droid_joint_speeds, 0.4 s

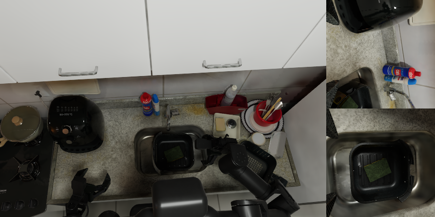R joints -7 -45 28 -129 31 50 79, 354 -179 107, 11 34 -93, 99 -9 8, 95. L joints 57 9 49 -161 28 46 -33, 269 331 235, 78 -22 -58, -28 -96 -1, 95. Camera 40 38 1377, 42 -2 -91, -6 -100 0

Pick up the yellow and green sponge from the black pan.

[-0.20, 0.08, 0.29, 0.15, 0.14, -0.12, 0.04, 0.00, 0.00, 0.00, 0.00, 0.00, 0.00, 0.00, 0.00, 0.00]
